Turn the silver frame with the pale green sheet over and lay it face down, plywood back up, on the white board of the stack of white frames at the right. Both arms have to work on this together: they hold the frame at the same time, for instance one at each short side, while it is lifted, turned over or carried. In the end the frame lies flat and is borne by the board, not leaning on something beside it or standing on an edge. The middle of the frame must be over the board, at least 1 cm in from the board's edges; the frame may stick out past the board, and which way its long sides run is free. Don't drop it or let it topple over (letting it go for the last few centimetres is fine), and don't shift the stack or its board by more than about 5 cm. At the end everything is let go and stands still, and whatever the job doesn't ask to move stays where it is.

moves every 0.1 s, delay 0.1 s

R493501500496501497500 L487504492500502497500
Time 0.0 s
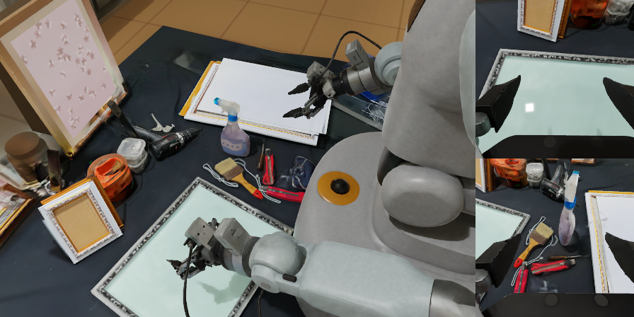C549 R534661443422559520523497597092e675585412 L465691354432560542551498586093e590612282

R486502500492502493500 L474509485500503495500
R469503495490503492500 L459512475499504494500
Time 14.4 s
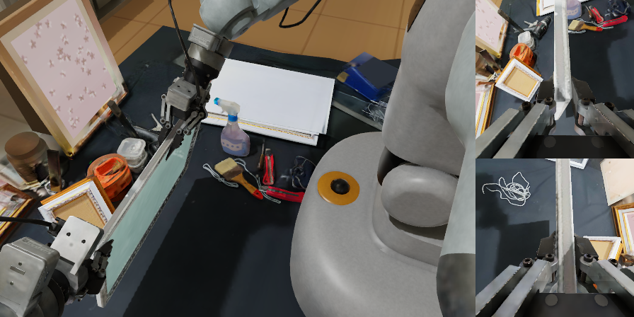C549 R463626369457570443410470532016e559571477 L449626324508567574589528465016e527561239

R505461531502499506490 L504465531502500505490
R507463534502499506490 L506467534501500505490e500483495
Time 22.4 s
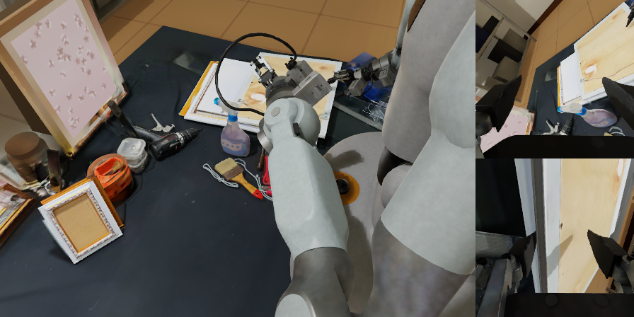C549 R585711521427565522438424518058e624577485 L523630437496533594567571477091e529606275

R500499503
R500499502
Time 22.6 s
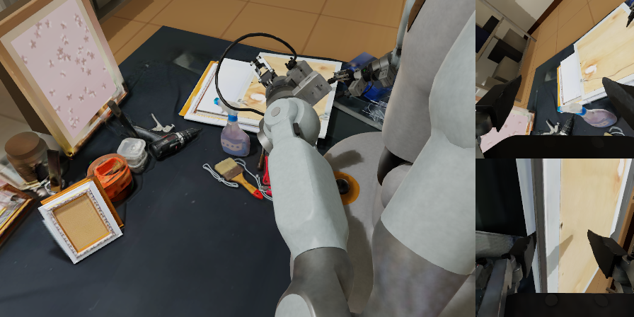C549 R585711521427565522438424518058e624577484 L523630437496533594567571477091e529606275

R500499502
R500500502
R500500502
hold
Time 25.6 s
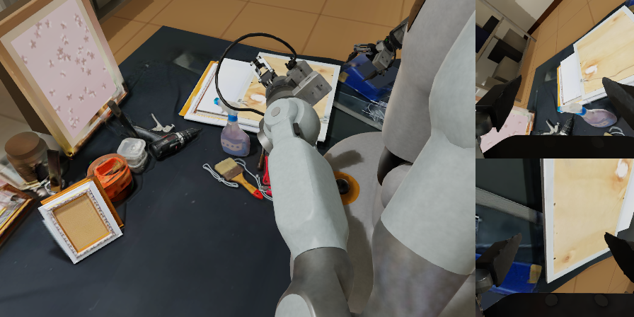C549 R602687516445582516421443523092e635537492 L523630437496533594567571477091e529606275

hold
hold
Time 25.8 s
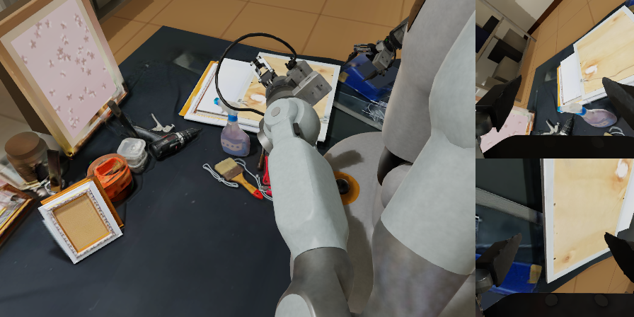C549 R602687516445582516421443523092e635537492 L523630437496533594567571477091e529606275

hold
hold
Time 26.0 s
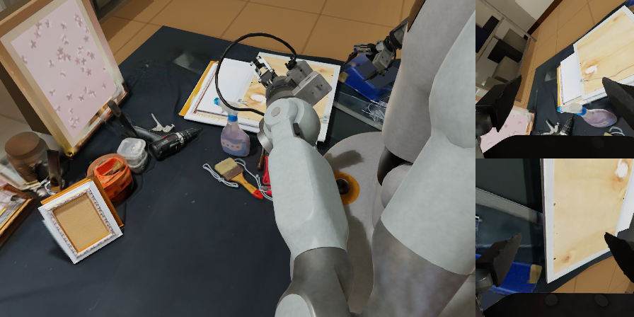C549 R602687516445582516421443523092e635537492 L523630437496533594567571477091e529606275

hold
hold
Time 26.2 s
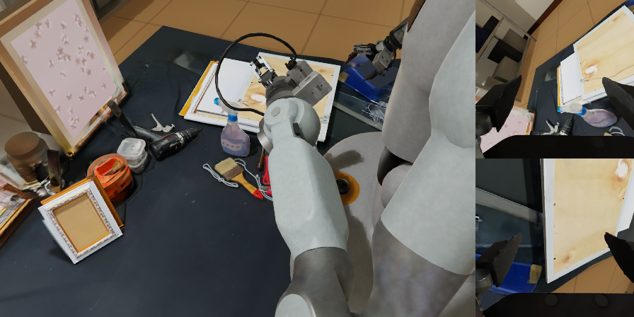C549 R602687516445582516421443523092e635537492 L523630437496533594567571477091e529606275

hold
hold
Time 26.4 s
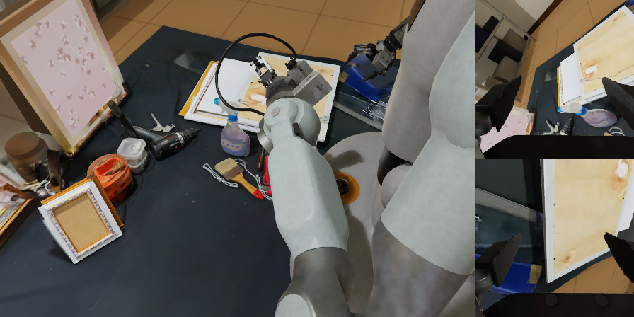C549 R602687516445582516421443523092e635537492 L523630437496533594567571477091e529606275

done
